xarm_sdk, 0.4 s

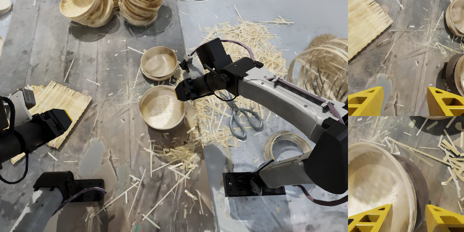R 297 -66 130, 21 53 -82, 44 -80 -41, 31. L 169 281 215, 61 -17 -77, 27 -87 41, 41. Camera -17 -3 698, 37 -5 -93, -4 -100 3
right.set_servo_cartesian([297.3, -65.9, 130.5, -153.4, -23.5, 17.4])
right.set_gripper_position(277)
left.set_servo_cartesian([169.2, 281.0, 214.7, 151.9, -28.9, 32.0])
left.set_gripper_position(375)

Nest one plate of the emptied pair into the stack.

right.set_servo_cartesian([296.5, -64.4, 125.9, -153.7, -23.0, 17.1])
right.set_gripper_position(270)
left.set_servo_cartesian([169.3, 281.0, 214.6, 152.0, -28.8, 31.9])
left.set_gripper_position(381)
